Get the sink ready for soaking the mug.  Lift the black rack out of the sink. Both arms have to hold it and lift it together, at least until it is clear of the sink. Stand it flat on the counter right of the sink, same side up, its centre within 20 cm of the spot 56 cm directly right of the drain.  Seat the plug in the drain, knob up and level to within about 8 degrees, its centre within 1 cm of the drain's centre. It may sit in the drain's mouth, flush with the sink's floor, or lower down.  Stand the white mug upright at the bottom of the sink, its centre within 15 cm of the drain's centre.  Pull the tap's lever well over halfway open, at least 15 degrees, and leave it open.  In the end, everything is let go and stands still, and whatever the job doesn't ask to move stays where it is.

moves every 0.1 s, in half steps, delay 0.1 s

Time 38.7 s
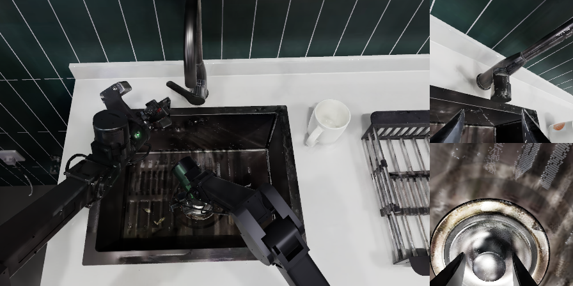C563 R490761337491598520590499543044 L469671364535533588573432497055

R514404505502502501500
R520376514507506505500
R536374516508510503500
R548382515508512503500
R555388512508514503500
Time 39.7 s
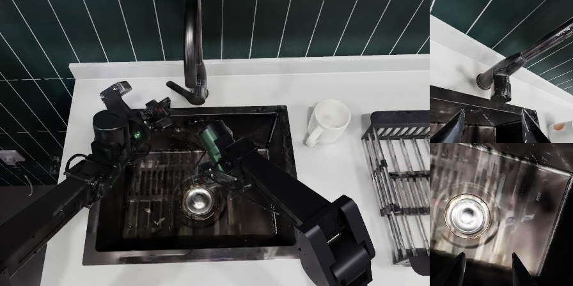C563 R507716341493596529595498530044 L469671364535533588573432497055

R556386511508514503500
R555382512509514504500
R551400514508514503500
R552416517508514503500
R551436522506514502500
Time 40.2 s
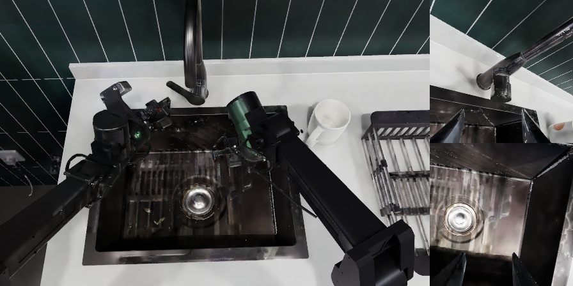C563 R521689344495594535598499518044 L469671364535533588573432497055

R551444524506514502500
R553454533506514502500
R556462535504514501500
R557474541504516501500
R556488542502516501500
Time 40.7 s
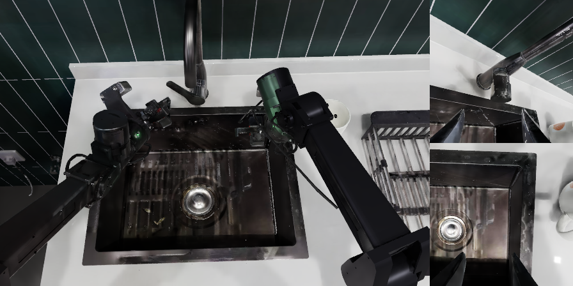C563 R534679351499593538600499506044 L469671364535533588573432497055

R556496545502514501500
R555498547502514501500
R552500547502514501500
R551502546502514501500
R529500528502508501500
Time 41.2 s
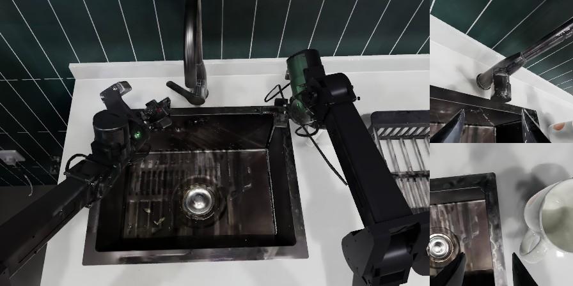C563 R548680362504593538600498493044 L469671364535533588573432497055

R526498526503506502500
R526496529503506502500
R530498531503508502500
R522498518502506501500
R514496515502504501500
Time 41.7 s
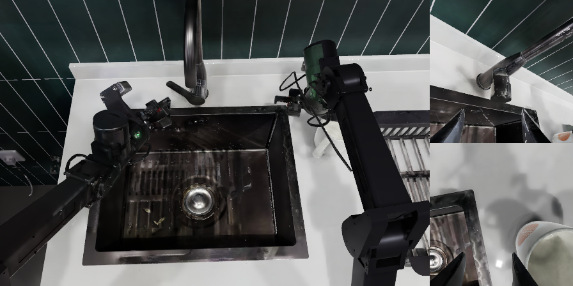C563 R557682368507593537599498486044 L469671364535533588573432497055

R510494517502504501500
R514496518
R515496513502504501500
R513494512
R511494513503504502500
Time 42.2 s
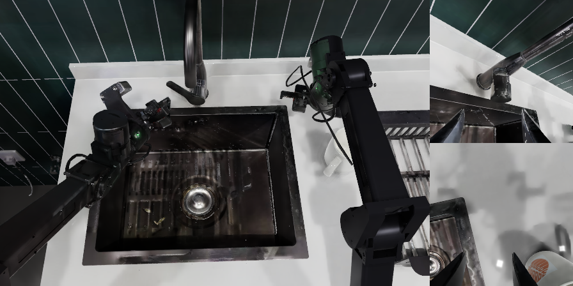C563 R560682371508593537598498483044 L469671364535533588573432497055

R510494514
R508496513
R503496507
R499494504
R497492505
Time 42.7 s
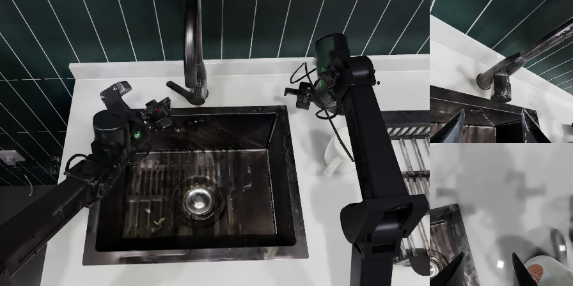C563 R562683372509593537598498481044 L469671364535533588573432497055

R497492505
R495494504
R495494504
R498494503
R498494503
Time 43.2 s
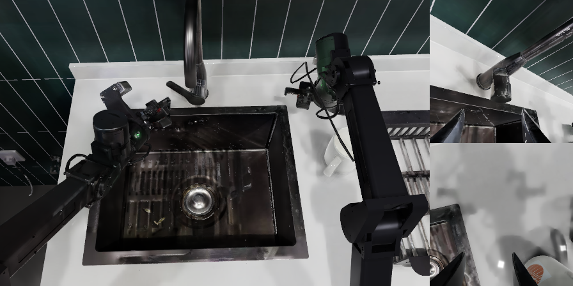C563 R562682372508593537598499481044 L469671364535533588573432497055

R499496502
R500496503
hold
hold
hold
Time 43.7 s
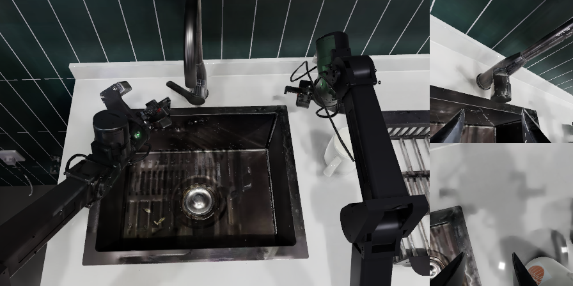C563 R562682373508592538598500481044 L469671364535533588573432497055

hold
R508500479496502499500
R515500459490502500500
R520496448489500502500
R524492443488500503500
R514496463492500501500
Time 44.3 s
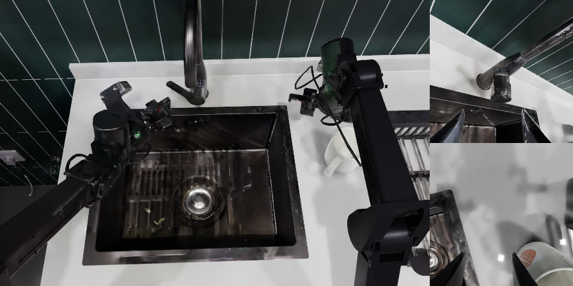C563 R564682367508594533598499480044 L469671364535533588573432497055

R509498467492500501500
R511500464492498501500
R512498462492498501500
R510496475
R507498480494500501500
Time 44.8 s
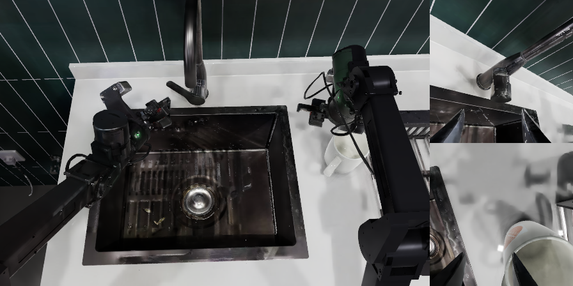C563 R567681358506596526598499480044 L469671364535533588573432497055

R505500479
R506500477494500501500
R507498480
R506498482494500501500
R506498482
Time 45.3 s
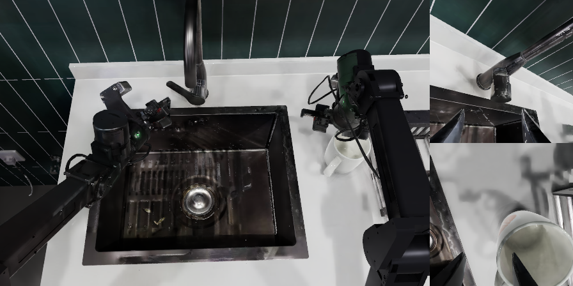C563 R568681354505597523598499480045 L469671364535533588573432497055

R506498482
R504498488
R501498496
hold
hold
